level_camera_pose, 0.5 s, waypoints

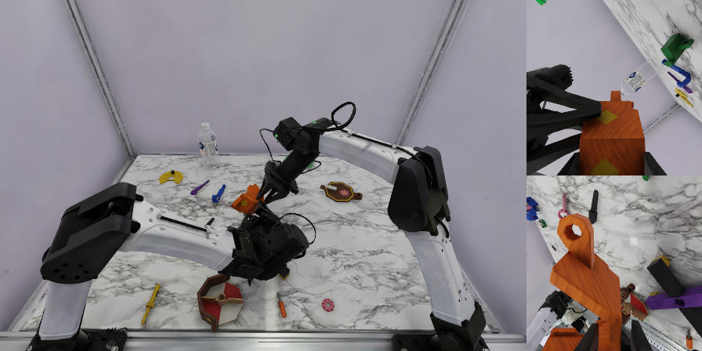R 4 495 498, -63 75 -19, 77 62 -12, 21. L -15 501 455, -13 14 98, -64 75 -19, 48. Camera 659, 1 64 77, 100 -1 0
R501624374437575481577562488021 L496625364487514598436575481048

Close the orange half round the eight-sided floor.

R500625375436575481577563488021 L496625364487514598436575481037
